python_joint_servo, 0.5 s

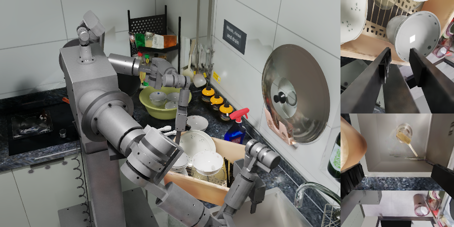R joints 132 -47 -85 -102 37 143 16, 429 -528 191, 6 1 -100, -1 -100 -1, 96. L joints 11 103 -4 -64 -91 83 -70, 302 -97 219, -24 -24 -94, -37 -87 32, 26. Camera -254 -1394 1352, 31 77 -56, 93 -37 0
right.servo_j([2.297, -0.819, -1.487, -1.780, 0.649, 2.490, 0.272])
right.gripper.move(0.096)
left.servo_j([0.196, 1.803, -0.070, -1.122, -1.586, 1.455, -1.226])
left.gripper.move(0.026)

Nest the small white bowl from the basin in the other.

left.servo_j([-0.021, 1.817, -0.071, -1.113, -1.790, 1.498, -1.251])
left.gripper.move(0.025)
